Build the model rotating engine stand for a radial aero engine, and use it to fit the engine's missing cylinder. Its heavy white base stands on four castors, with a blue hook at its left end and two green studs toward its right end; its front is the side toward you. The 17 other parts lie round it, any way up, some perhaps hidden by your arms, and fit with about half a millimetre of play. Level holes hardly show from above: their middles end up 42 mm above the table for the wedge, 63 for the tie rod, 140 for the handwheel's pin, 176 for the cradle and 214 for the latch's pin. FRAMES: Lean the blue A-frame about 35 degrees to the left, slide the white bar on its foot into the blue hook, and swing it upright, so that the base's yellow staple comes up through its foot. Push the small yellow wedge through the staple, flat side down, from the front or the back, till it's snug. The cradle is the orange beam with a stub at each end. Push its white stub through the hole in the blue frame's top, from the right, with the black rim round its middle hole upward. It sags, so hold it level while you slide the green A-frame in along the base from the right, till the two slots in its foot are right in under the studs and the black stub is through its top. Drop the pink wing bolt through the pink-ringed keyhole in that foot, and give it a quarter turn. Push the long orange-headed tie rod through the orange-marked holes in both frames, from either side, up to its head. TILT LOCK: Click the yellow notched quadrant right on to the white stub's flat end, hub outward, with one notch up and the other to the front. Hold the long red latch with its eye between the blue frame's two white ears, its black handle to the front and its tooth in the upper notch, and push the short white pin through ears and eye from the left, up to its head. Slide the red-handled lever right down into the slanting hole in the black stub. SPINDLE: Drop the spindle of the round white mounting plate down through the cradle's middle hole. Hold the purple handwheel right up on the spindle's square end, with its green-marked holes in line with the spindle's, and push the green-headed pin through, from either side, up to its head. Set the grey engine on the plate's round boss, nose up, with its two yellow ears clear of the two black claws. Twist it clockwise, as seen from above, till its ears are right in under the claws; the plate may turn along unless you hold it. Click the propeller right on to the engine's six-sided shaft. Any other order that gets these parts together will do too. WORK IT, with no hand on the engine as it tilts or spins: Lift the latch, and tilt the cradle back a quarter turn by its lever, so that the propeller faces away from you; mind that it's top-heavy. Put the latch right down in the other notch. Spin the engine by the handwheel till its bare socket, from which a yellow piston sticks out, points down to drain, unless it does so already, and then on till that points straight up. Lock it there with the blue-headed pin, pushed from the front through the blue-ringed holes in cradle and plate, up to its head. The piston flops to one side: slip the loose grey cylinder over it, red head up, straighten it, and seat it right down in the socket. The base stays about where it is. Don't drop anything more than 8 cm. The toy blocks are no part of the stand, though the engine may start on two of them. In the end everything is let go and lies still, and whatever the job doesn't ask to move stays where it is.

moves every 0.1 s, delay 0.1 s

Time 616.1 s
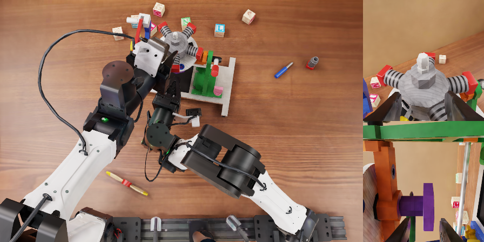C573 R498692341533496594500600504027 L493658345550522584585505448041

L472503464489496499500
L464512455482494498500
L460521453475490496495
L462525454472488495495
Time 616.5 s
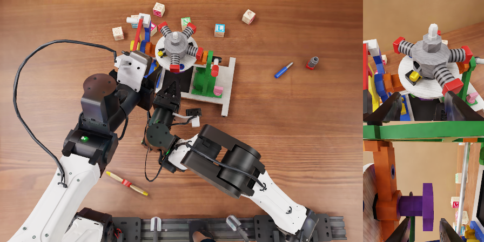C573 R498692341533496594500600504027 L481660330544537582589495454039

L465530455468485494495
L467529457467483493500
L469521460468480492500
L471516462469478492500
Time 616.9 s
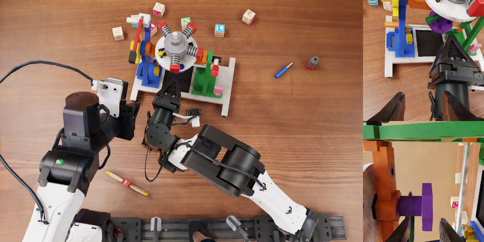C573 R498692341533496594500600504027 L468674311533568565595476478035

R493496490500498500500 L473515462468476492500
R486493480499496499500 L475516462466474493500
R479473468498493495500 L477515464464472493494
R479450462497491491500 L478515466462470494494
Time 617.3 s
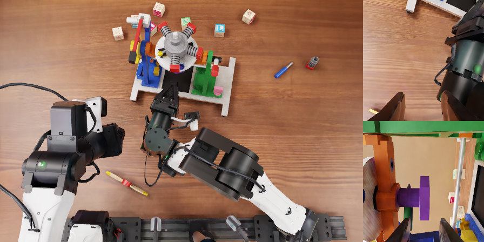C573 R494694336528497596505600502027 L460680294525589539593467516032

R491422470497490487500 L479516471459467495500
R503406480497490485500 L480516475456466497500
R523409493496490481500 L480519484454465499500
R534418500495489477500 L480523492453464501500
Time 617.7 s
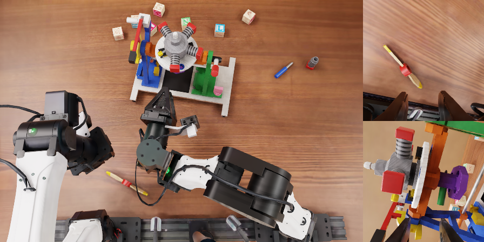C573 R493671327517500598528596495027 L455686284525597498577481561029

R546433504494488475500 L480533499456467503500
R556444508492488474500 L481540502458471504500
R562462506490488473500 L486541501466478505500
R564472502488488474500 L490540499473483505500
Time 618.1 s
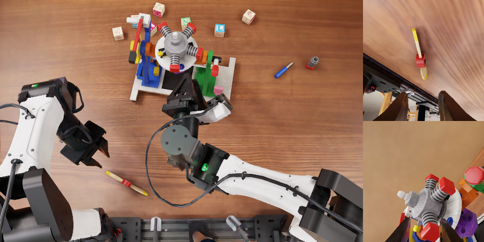C573 R512655328509509599559580488027 L450699284533586462553516583029

R564487497486487475500 L495530497483490505500
R564496493485487476500 L498523495489494504500
R562505486483487478500 L499513493492498503500
R559511482482487480500 L499508490493499502500
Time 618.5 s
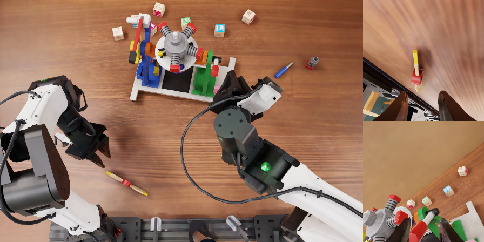C573 R537656326507528596582553479027 L449707286535583457545526586029

R556516476481487483500 L499506490493500502500
R554519471480487484500 L499505491494501501500
R550521465479487487500 L499505492494501501500
R547520461478486489500 L499505492494502501500
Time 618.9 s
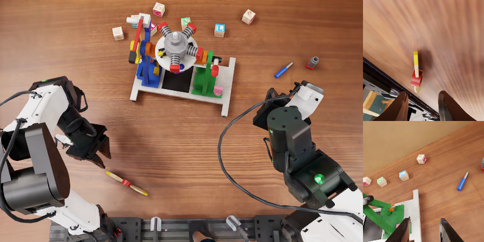C573 R561664316509552585592528473027 L449707285535583456544527586029

R548513463479486492500 L499504492495502501500
R549503468481485494500 L499502494497501501500
R546482499493486493500 L499500496
R542466527505487490500
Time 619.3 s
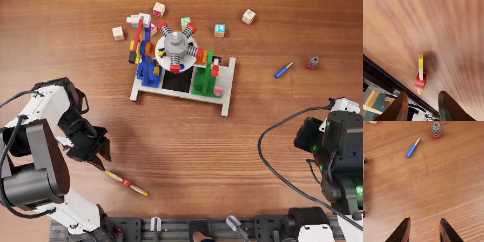C573 R584672305514572568594512467027 L449708283534581453544530584029

R534468540510490488500
R530475537509495487500
R520480526508498489500
R514478519508500491500
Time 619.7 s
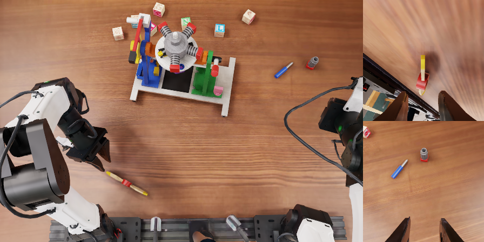C573 R593669318517567572597503474027 L449708283534581452544531584029

R510479510507501494500
R508482504505502496500
R507482501505503497500
R506482501505503498500
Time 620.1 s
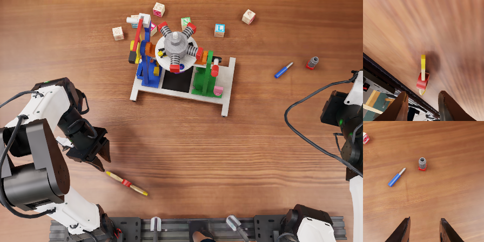C573 R594668320518565574597501475027 L449708283534581452544531584029

R506482501505503498500
R506482501505502498500
R505483501505502498500
R503486501504501499500
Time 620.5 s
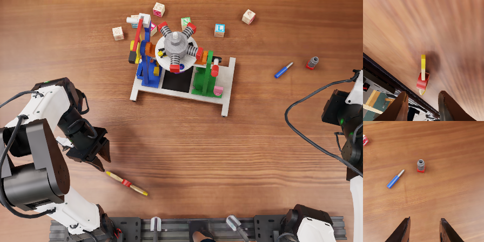C573 R595666321520563575597500474027 L449708283534581452544531584029

R503491500
R502496499
hold
hold
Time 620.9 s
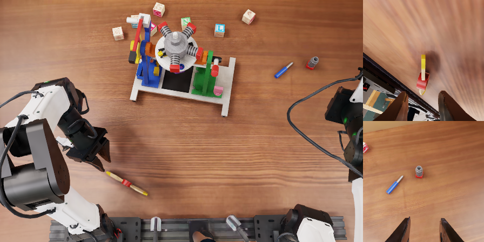C573 R596664321521561576596500473027 L449708283534581452544531584029

hold
hold
L504508496
L506515492
L506516492500500501500
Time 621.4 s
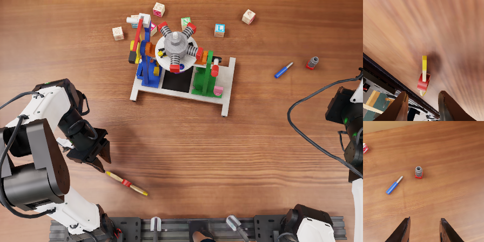C573 R596663321521561576596500473027 L449710281534581452544531584029

L506513493500500501495
L506512495501501501495
L505511496
L505509497
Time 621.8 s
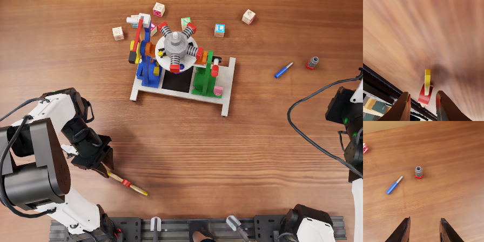C573 R596663321521561576596500473027 L450714278533581451544532584025

L504506499
L504506500
L504507500
L505508499
